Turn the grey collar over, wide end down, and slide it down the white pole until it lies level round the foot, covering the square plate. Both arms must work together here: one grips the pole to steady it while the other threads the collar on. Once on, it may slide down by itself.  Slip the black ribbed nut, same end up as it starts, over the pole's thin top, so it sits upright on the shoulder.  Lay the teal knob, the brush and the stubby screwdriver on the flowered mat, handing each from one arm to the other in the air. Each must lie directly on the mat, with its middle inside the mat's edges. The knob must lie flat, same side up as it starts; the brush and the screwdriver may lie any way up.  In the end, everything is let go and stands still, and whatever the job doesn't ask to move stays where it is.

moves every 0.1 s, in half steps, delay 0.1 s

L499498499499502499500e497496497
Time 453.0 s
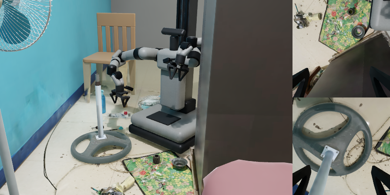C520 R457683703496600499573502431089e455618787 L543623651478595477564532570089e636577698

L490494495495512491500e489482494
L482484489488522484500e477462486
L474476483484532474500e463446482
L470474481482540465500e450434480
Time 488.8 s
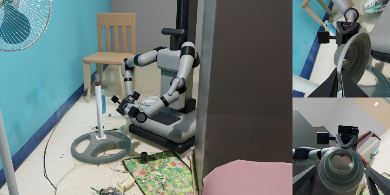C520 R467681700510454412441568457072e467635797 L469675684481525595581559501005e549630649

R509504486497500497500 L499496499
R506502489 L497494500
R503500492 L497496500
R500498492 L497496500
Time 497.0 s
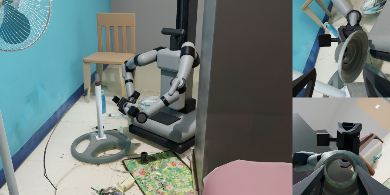C520 R469677691508452413442569456045e468639795 L469672680483525595580560499069e549630648

L502502485
L502502490
L500504492
L500504492
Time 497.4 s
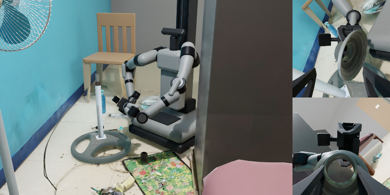C520 R469678691508452413442569456045e468639795 L469672679482525595580559500069e549630648

L502502493
L500502492
L502502493
L500500494
L500502494
L502502493
L502502493
L502502493
L500502494
L500502494
L500502494
L502502493
L502502493
L500502494
L500502494
L500502494
L500502494
L500502494
L500500494
L502500496
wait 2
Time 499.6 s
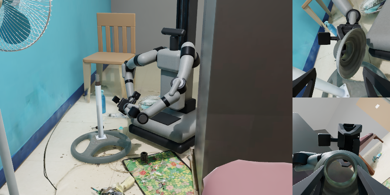C520 R469678691508452413442569456045e468638795 L470673678482525595581559500069e549630648

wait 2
R497490508504498507490
R491480516509494513490
R485468516514488522490
R483458508515486529490
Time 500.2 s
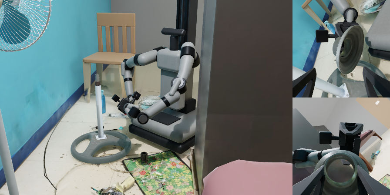C520 R469676693514456411440568457045e466633796 L470673678482525595581559500069e549630648

R483456505517484531490
R486458505518484529490
R484456503518484529490
R484454501517484531490
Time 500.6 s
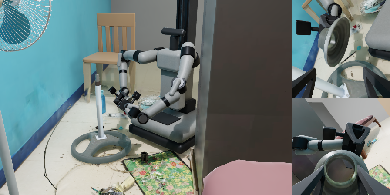C520 R466669695531471409431559458045e461616796 L470673678482525595581559500069e549630648

R484450501517486531490
R483446499515486532490
R480440499515486532490
R479438497515486532490
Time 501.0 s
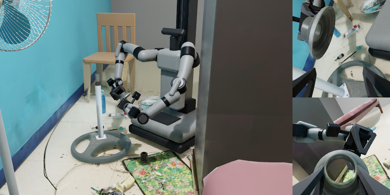C520 R463660695544490411424549457045e460599794 L470673678482525595581559500069e549630648

R480432496514486533490
R481428493514486533490
R478418490512488535490
R475410487511490536490
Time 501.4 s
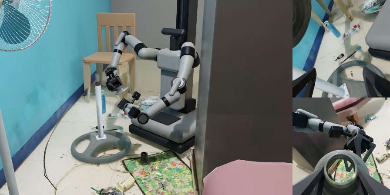C520 R459647695553510416419536453045e464582793 L470673678482525595581559500069e549630648

R471402480509496537490
R470396476508500536490
R465404470508506536490e542460516
R461416465507512534490e532476517
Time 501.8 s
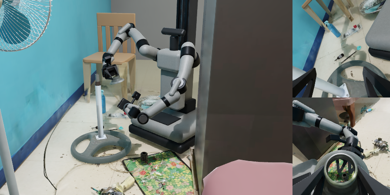C520 R453629691550530419414518453045e472568794 L470673678482525595581559500069e549630648

R464436463507512534490
R464452465509512534490
R471472486506508519490
R476480500
